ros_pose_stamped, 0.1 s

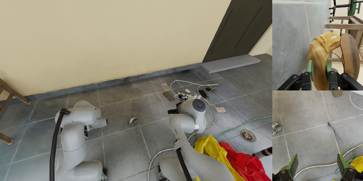R 347 -360 399, 46 -1 -89, 2 -100 2, 88. L 407 577 75, -9 97 -22, -3 22 98, 30. Camera -123 -32 1154, 70 -3 -72, -5 -100 -1
right_pose: {position: {x: 0.3473, y: -0.3600, z: 0.3994}, orientation: {x: 0.971, y: 0.010, z: 0.237, w: 0.005}}
right_gripper: {position: 0.0876}
left_pose: {position: {x: 0.4074, y: 0.5771, z: 0.0752}, orientation: {x: 0.038, y: -0.779, z: -0.625, w: 0.027}}
left_gripper: {position: 0.0303}

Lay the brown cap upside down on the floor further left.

left_pose: {position: {x: 0.4035, y: 0.5768, z: 0.0743}, orientation: {x: 0.033, y: -0.782, z: -0.623, w: 0.024}}
left_gripper: {position: 0.0003}
